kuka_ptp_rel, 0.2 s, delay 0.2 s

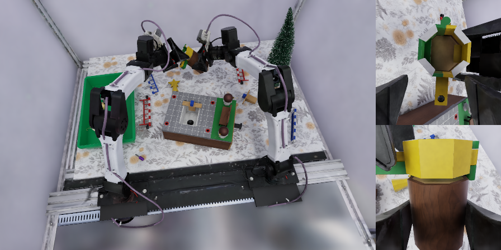R joints 13 129 105 -7 -51 -31, 542 -54 151, 35 88 -33, 94 -34 9, 67. L joints -19 122 98 -1 30 -42, 521 17 183, 58 -73 -36, -27 -59 76, 84. Camera -167 44 881, 46 -3 -89, -11 -99 -2

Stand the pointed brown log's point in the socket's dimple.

R: PTP_REL {A1 -0.06, A2 -0.16, A3 -0.33, A4 0.48, A5 -0.13, A6 0.33}
R: GRIP(26.0)
L: GRIP(84.9)
